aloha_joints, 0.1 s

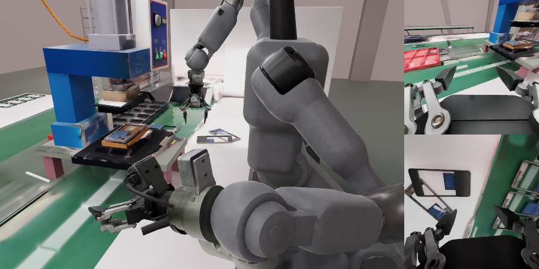R joints -87 -57 22 119 41 -1 -34, 343 -351 74, 3 -5 -100, 94 34 1, 87. L joints 105 -65 -99 -116 -39 22 65, 300 464 203, 90 -35 -27, -37 -93 -2, 88. Camera 34 862 511, 21 -91 -37, -97 -23 1
[1.825, -1.136, -1.729, -2.021, -0.682, 0.380, 1.138, 1.00, -1.513, -0.997, 0.378, 2.085, 0.709, -0.023, -0.586, 0.99]

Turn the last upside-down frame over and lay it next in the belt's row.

[1.825, -1.136, -1.729, -2.021, -0.682, 0.380, 1.138, 1.00, -1.494, -0.971, 0.366, 2.114, 0.832, -0.113, -0.580, 1.00]
